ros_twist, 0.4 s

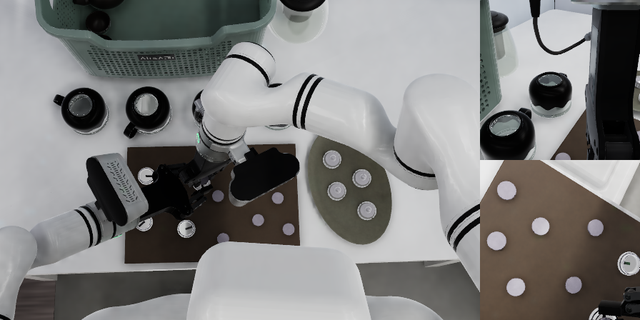R 279 72 85, -11 20 -97, -47 85 23, 19. L 272 80 77, 40 -71 -58, -87 -49 -1, 23. Camera 71 21 1014, 24 -1 -97, -4 -100 0

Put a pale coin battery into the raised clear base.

right_twist: {linear: {x: -0.004, y: 0.004, z: -0.002}, angular: {x: 0.00, y: 0.00, z: 0.00}}
right_gripper: {position: 0.014}
left_twist: {linear: {x: 0.000, y: 0.000, z: 0.000}, angular: {x: 0.00, y: 0.00, z: 0.00}}
left_gripper: {position: 0.017}
